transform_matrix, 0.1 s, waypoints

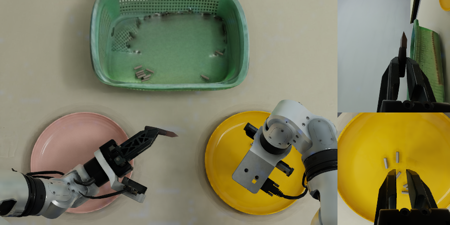R 271 -159 48, -22 12 -97, 49 87 0, 14. L 294 33 106, 65 -76 9, 11 -3 -99, 11. Camera 81 -18 927, 30 3 -95, 11 -99 0
right matrix: -0.846 0.487 -0.215 0.271 0.473 0.873 0.118 -0.159 0.245 -0.002 -0.969 0.048; gripper: 0.014
left matrix: -0.755 0.106 0.647 0.294 -0.652 -0.026 -0.757 0.033 -0.064 -0.994 0.089 0.106; gripper: 0.011

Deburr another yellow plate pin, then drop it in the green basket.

right matrix: -0.850 0.473 -0.229 0.268 0.464 0.881 0.098 -0.163 0.249 -0.023 -0.968 0.039
left matrix: -0.755 0.108 0.646 0.294 -0.652 -0.024 -0.758 0.033 -0.066 -0.994 0.088 0.106; gripper: 0.000
